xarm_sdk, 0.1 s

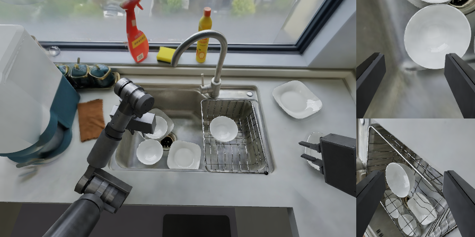R 432 -288 333, 59 28 -76, -68 -32 -65, 41. L 533 304 213, -3 5 -100, -20 -98 -5, 43. Camera 229 131 921, 47 1 -88, 2 -100 0
right.set_servo_cartesian([431.7, -288.4, 332.6, -139.2, 0.0, -64.8])
right.set_gripper_position(434)
left.set_servo_cartesian([532.6, 303.9, 212.9, -177.4, 2.3, -11.2])
left.set_gripper_position(455)

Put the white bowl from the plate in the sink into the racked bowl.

right.set_servo_cartesian([431.7, -288.4, 332.6, -139.1, 0.0, -64.9])
right.set_gripper_position(439)
left.set_servo_cartesian([557.2, 266.2, 167.0, -171.9, 1.2, -17.9])
left.set_gripper_position(449)
